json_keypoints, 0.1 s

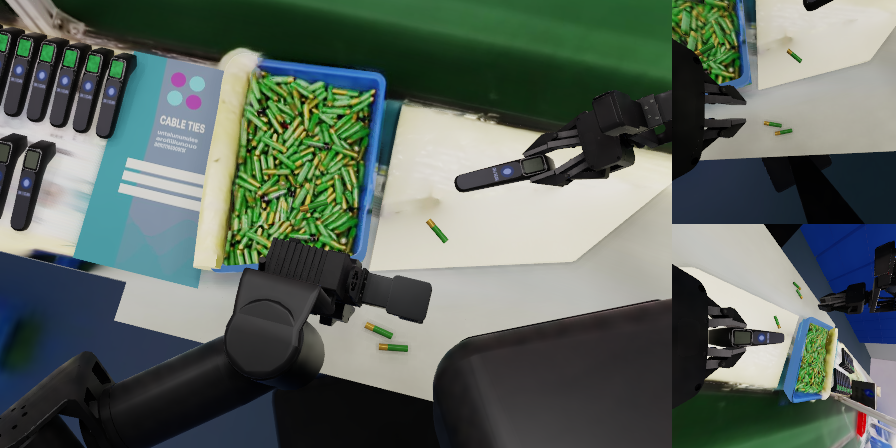R 377 -225 102, 0 72 -69, 100 1 0, 33. L 239 86 90, -7 -20 -98, -91 42 -2, 22. Camera 152 117 941, 22 -4 -97, -18 -98 0
{"right": {"points": [377.1, -311.2, 185.4, 350.7, -224.7, 102.2, 403.2, -224.4, 102.5]}, "left": {"points": [246.7, 109.9, 206.9, 219.4, 95.1, 89.1, 258.0, 77.4, 90.0]}}

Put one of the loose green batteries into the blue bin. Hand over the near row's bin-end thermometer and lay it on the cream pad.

{"right": {"points": [377.1, -334.0, 170.9, 367.1, -247.4, 87.8, 387.1, -247.4, 87.9]}, "left": {"points": [237.2, 103.4, 199.6, 210.7, 92.6, 81.2, 247.9, 73.5, 82.0]}}
